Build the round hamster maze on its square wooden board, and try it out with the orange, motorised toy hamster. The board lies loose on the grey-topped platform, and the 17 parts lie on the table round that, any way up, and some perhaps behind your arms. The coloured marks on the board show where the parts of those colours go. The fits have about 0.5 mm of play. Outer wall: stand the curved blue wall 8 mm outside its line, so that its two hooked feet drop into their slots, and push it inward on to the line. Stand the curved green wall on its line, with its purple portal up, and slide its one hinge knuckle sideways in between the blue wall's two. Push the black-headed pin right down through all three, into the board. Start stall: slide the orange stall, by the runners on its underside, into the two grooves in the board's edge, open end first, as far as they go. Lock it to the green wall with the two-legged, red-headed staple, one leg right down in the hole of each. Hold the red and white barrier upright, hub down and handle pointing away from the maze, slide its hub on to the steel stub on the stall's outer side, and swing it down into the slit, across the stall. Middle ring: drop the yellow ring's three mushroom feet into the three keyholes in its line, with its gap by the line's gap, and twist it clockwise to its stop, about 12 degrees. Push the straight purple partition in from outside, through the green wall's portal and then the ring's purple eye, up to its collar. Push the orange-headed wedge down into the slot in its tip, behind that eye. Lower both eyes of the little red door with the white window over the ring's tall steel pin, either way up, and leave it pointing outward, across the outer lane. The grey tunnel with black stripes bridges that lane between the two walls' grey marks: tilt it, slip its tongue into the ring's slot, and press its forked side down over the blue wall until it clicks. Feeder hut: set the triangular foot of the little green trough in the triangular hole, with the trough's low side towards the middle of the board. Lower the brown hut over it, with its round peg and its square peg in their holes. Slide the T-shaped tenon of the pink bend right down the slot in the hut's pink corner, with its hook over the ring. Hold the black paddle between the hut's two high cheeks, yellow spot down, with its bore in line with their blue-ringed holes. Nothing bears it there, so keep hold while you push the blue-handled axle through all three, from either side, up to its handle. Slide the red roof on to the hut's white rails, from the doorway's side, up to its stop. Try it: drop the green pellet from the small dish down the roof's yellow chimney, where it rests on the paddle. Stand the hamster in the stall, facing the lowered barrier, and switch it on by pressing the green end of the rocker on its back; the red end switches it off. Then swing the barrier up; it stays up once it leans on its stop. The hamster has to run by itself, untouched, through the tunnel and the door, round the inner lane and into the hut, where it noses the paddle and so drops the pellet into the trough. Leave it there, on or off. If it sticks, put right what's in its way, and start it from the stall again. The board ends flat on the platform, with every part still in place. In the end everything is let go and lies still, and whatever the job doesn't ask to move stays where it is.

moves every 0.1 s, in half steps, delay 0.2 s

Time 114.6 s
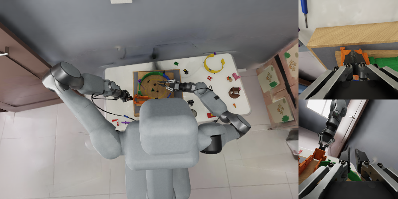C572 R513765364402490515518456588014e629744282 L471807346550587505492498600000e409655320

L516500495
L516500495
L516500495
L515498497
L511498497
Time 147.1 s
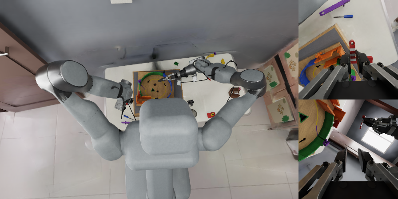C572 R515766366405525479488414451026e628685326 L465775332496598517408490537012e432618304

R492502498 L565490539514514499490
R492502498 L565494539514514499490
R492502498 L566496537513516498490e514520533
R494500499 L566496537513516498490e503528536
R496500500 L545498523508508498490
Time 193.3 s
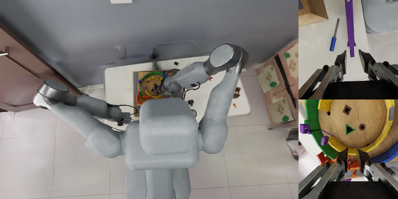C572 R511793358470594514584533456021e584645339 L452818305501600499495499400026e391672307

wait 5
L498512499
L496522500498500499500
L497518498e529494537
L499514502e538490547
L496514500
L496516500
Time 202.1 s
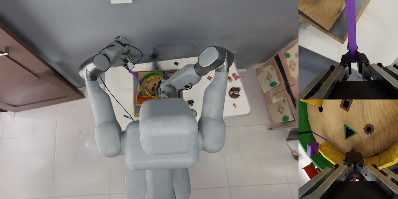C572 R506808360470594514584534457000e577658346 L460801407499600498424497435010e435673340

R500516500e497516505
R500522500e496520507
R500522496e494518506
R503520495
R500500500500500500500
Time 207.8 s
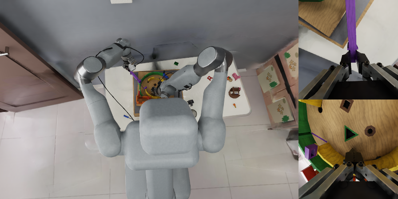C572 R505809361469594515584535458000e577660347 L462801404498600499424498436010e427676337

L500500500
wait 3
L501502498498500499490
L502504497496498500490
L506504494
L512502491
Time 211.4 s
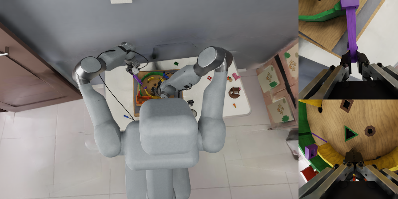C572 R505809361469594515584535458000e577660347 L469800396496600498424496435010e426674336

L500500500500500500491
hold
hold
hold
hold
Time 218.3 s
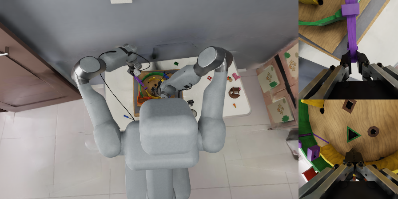C572 R505809361469594515584535458000e577660347 L471800393495600499425496434010e426673336

hold
L496502502
L493502508
L492502509
L491500511
L492500509
L493498508
L493498508
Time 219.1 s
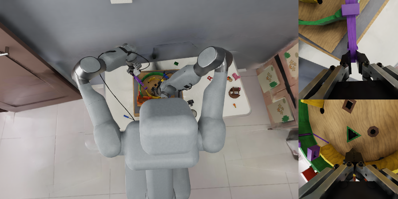C572 R505809361469594515584535458000e577660347 L470800394496600498425496434010e426673336

L494498506
L494498506
L494500506
L494500506
L496498507
L496498507
L494498506
L494498506
L496500507
L496500507
L494498506
L494498506
L494498506
L494498506
L496498507
L497498505
L495500504
L497500505
L497500505
L496500502
L496500502
L498500503
L494502506
L491506511501500498491
L491506511
L494502506
L500500500
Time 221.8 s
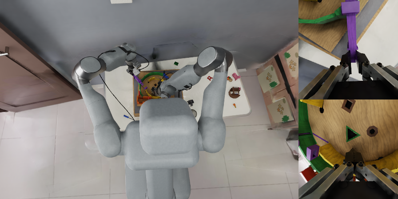C572 R505809361469594515584535458000e577660347 L470801395497600498425496434010e426674336

hold
hold
hold
hold
L503502499
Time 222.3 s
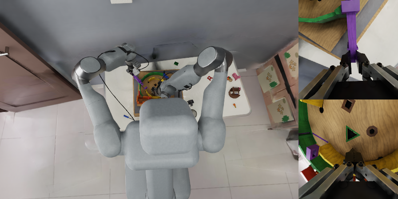C572 R505809361469594515584535458000e577660347 L469801395497600498425496434010e425674336

L505502496
L508502493
L511502493500504500491
L516502488
L516502484
L500500500500500500491
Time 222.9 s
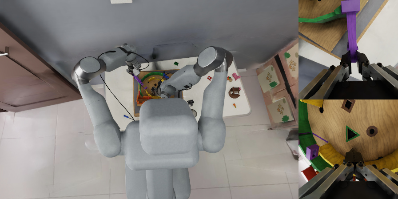C572 R505809361469594515584535458000e577660347 L470801395496600500425497434010e425674336

L500500500
hold
L504500498
L504500498
L505502496
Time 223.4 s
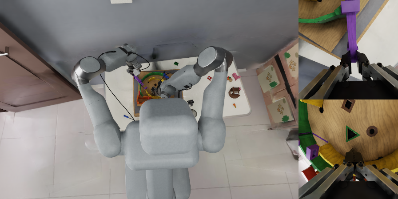C572 R505809361469594515584535458000e577660347 L470801395496600500425497434010e425673336

L505504496498502499491
L506504497
L506502497
L505500496
L503500495
L503500495
L501502494
L503504495
L503506495
L504504498
L505504498
L505502498
L506498497
L503498495
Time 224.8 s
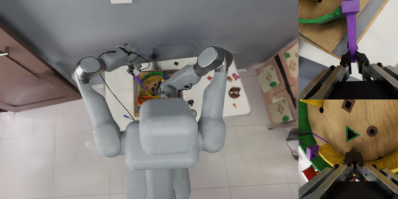C572 R505809361469594515584535458000e577660347 L470801395496600500424497435010e426673336

L501500494
L501500494
L501500494
L502500497
L502500497
L502500497
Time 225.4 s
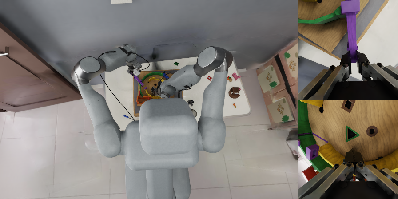C572 R505809361469594515584535458000e577660347 L470801395496600500424497435010e425673336

L502500497
L502500497
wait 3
L506502494
L509504492
L509504492
L513502489
L500500500
L500500500500500500491
hold
hold
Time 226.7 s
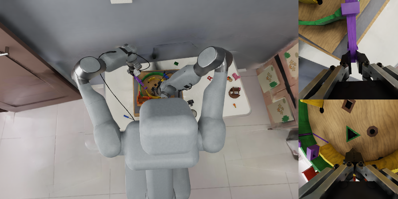C572 R505809361469594515584535458000e577660347 L471801394496600500424497435010e425673336

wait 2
L498502503
L493500508
L491500511
L488500514
L491500511
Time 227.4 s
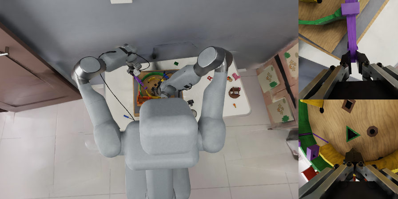C572 R505809361469594515584535458000e577660347 L470801394496600500424496435010e426673336

L492500509
L493500508
L493500508
L493500508
L494498506
L495498504
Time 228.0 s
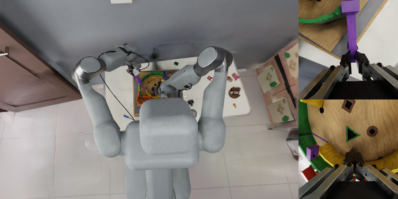C572 R505809361469594515584535458000e577660347 L470801395496600499424496435010e426674336

L496500502
L496500502
L496500502
L496500502
L496500502
L496500502
L494498506
L492498509502502501491
L497500505
L502500497
L503500495
L503500495
L503500495
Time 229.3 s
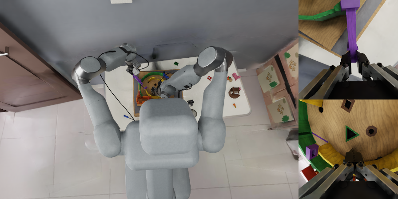C572 R505809361469594515584535458000e577660347 L469801396495600501424497435010e426673336

L503502495
L503502495
L503500495
L503500495
L503502495
L503502495
L503500495
L502500497
L503502495
L503500495
L502500497
L503502495
L503500495
L502500497
L503502495
L505500496
L502500497
L502500497
L505500496
L505502496
L503502495
L502500497
L507500492
L511500488
L512502486
L514502487
L516502484
L500500500500500500491
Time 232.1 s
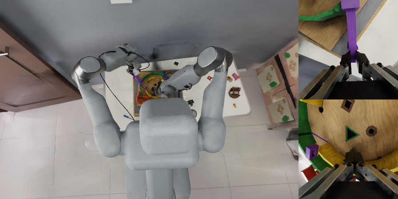C572 R505809361469594515584535458000e577660347 L469801396494600501425497434010e426673336

L500500500
hold
L505500496
L505500496
L506504497498502499491
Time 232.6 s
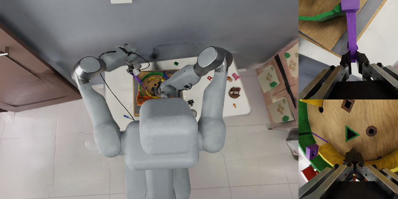C572 R505809361469594515584535458000e577660347 L469800396494600502425497434010e426673336

L508506498497504498491
L508504498
L508502498
L507500495
L506498494
L504500493
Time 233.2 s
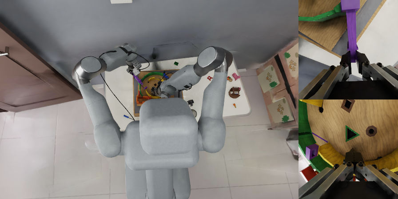C572 R505809361469594515584535458000e577660347 L469801396494600501424496435010e426673336

L504502493
L504504493
L506506494
L508504498
L510504499
L508500498
L509496496
L506496494
L502496492
L504498493
L505498496
L505498496
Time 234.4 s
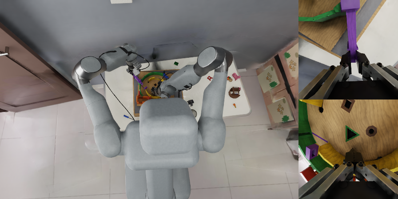C572 R505809361469594515584535458000e577660347 L469801396494600501424496435010e426673336

L505498496
L505498496
L505498496
L505500496
L503500495
L502500497
L504500498
L504500498
L502500497
L502500497
L504500498
L504500498
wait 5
L505502496
L508502493
L511504493
L512504491
L516504488
L500500500
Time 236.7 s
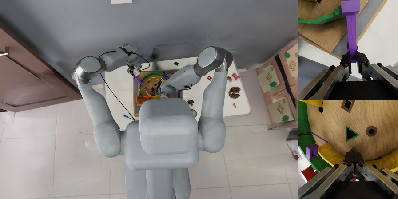C572 R505809361469594515584535458000e577660347 L470801395494600501424496435010e426673336

L500500500500500500491
hold
hold
hold
hold
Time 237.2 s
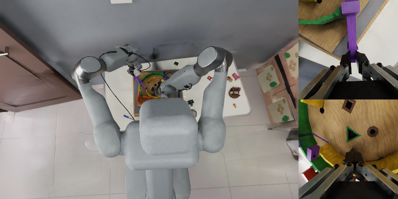C572 R505809361469594515584535458000e577660347 L471801394494600500424496435010e426673336

L497500505
L493502508
L490502513
L488502514
L489500512
L490500510
L493500508
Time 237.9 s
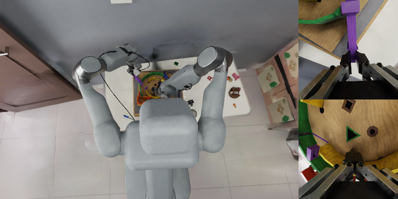C572 R505809361469594515584535458000e577660347 L470801395495600500424496436010e426673336

L494500506
L494500506
L494500506
L494500506
L494500506
L494500506
L495500504
L496500502
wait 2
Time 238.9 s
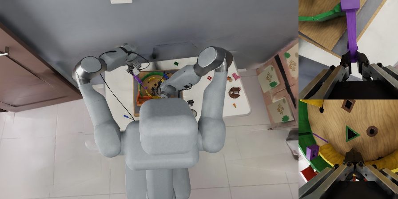C572 R505809361469594515584535458000e577660347 L469801396495600500424496435010e426673336

L495498504
L493496508503500502491
L498498503
L502498497
L502498497
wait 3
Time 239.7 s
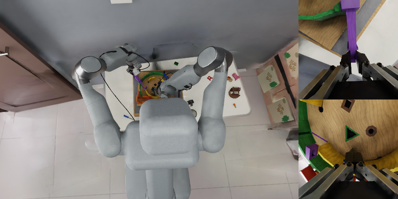C572 R505809361469594515584535458000e577660347 L469800397493600502424496435010e426673336

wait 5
L506500494
L509500492
L509502492
L512502491
L514502487
L513502489
L500500500500500500491
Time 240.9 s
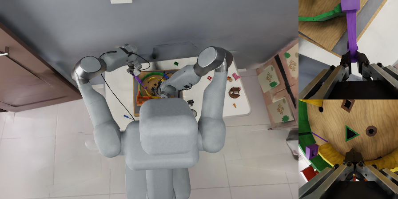C572 R505809361469594515584535458000e577660347 L470800396493600503424496435010e426672336

L500500500
hold
hold
hold
L500500500
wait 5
R500504500
hold
hold
hold
R500508500
R500508500
R501510498
R501506498
R501504498
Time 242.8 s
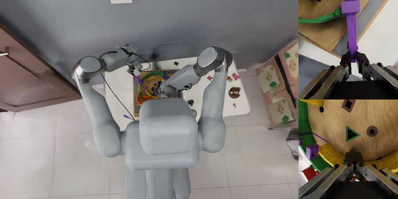C572 R505809361469594516584535458000e577660347 L470800395493600503424496435010e426672336

R502500497
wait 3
R501504498
R501506498
R501506498
R501506498
R501506498
R501504498
R501504498
R501502498
hold
hold
L505500496
L508500493
R501504498 L511500488
R501504498 L515500486498502499490
R501504498 L518502485
R501506498 L517502487
R501506498 L514502487
R501506498 L516502488497504498491
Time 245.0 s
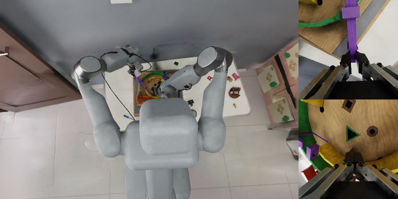C572 R505809361469594516584535458000e577660347 L471800394493600503425496434010e426672336

R501504498 L517502487
R501504498 L514504487
R501502498 L514504487
L514504487
L513504489
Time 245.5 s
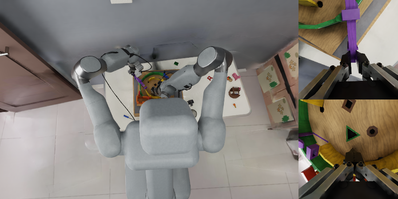C572 R505809361469594516584535458000e577660347 L472800393493600502424496435010e426672336

L513504489
L513504489
R501504498 L513504489
R501504498 L513504489
R501504498 L513504489
R501504498 L509502492499502497491
R501506498 L507502495500502496491
R501506498 L508502493
R501506498 L506502497
R501504498 L504500498
L504500498
R501502498 L505498496
L504498498
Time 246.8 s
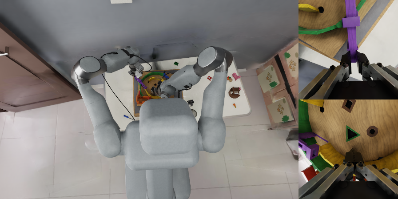C572 R505809361469594516584535458000e577660347 L473801392495600502424497436010e426672336

R501500498
R501502498
hold
R501506498
R501508498
R501508498
R501506498
R501502498
R501500498 L503498499
L507498495
L508498493
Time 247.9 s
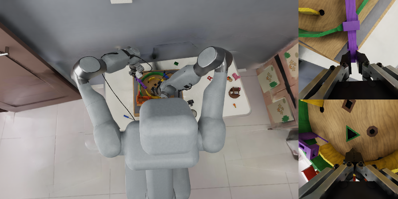C572 R505809361469594516584535458000e577660347 L474801391495600502424497436010e426672336

R501502498 L508500493
R501504498 L507500495
R501506498 L508500493
R501508498 L509500492
R501508498 L511500488
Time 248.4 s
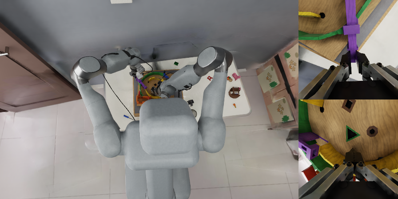C572 R505809361469594516584535458000e577660347 L475800389494600502424497435010e426671336

R501506498 L509500492
R501502498 L510500490
R501500498 L511500488
L509500492
L509500492
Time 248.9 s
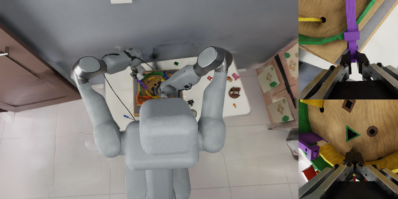C572 R505809361469594516584535458000e577660347 L477800388494600502424497436010e426671336

R501502498 L510500490
R501504498 L510500490
R501506498 L508500493
R501508498 L507500495
R501508498 L507500495
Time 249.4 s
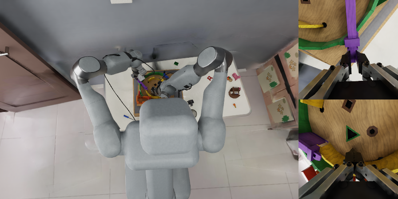C572 R505809361469594516584535458000e577660347 L478800386495600502424497436010e426670336

R501506498 L507500495
R501502498 L507500495
R501500498 L506500494
L505500496
L504500498
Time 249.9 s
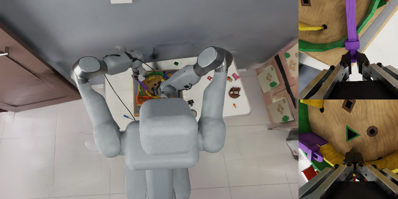C572 R505809361469594516584535458000e577660347 L479800385494600502424497435010e426670336

R501502498 L504502498
R501504498 L504502498
R501506498 L504502498
R501508498 L504500498
R501508498 L504500498
R501506498 L504502498
R501502498 L504502498
R501500498
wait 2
R501502498
R501504498
R501506498
R501508498
R501508498 L501500498500500500517
R501506498 L501500498500500500517
R501502498 L501500498500500500514
R501500498 L496500502502500501505
R501498498 L496500502
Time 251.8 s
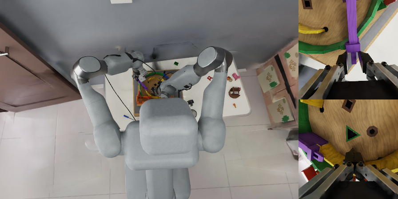C572 R505809361469594516584535458000e577660347 L480801384495600502423497436023e426670336

R501500498 L494500503
R501504498 L493500505
R500506500 L493498505
R500506500 L493498505
R500506500 L493500505
R500506500 L493500505
R500504500 L493500505
R500502500 L493498505
R500500500 L493498505
R500498500 L494500503
L494500503
R500502500 L494500503
R500504500 L494500503
R500506500 L494498503
R500508500 L496498502
R500506500 L496500502
R500504500 L496500502
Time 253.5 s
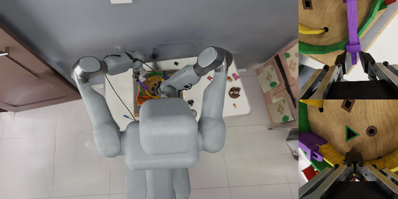C572 R505809361469594516584535458000e577659347 L480801384495600503423498436026e426670336

R500502500
R500500500
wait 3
R500502500
R501494498498502499500 L498490499
R501486498496502495500 L498480499
R507464495 L501464498
R508444498 L506452497
R520448509502506501500 L510466499
R525458525501512498500 L507484499
R537468540500518496525 L505496496
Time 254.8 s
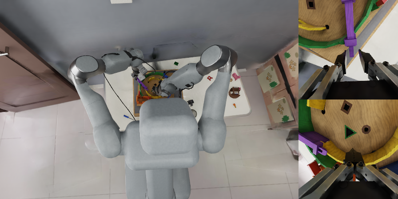C572 R508803360472595514584531455000e579653344 L479794385494600503424497436026e425666334

R546472549503520495525 L505496496
R551476552503520495520 L505496496
R555478549501522494506e538490485 L505494496
R557478550501522494500e539492483 L504494498
R553478548502522497500 L504496498
